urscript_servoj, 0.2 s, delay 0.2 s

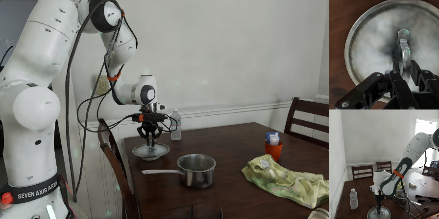R joints 5 28 12 -121 -9 150 -13, 553 170 71, 0 0 -100, -60 80 0, 19. Camera -115 -615 476, 69 69 -22, 70 -71 -4
servoj([0.0830, 0.4832, 0.2063, -2.1105, -0.1628, 2.6121, -0.2279])
rq_move(197)

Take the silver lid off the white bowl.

servoj([0.0678, 0.4406, 0.2204, -2.0955, -0.1413, 2.5291, -0.2492])
rq_move(254)
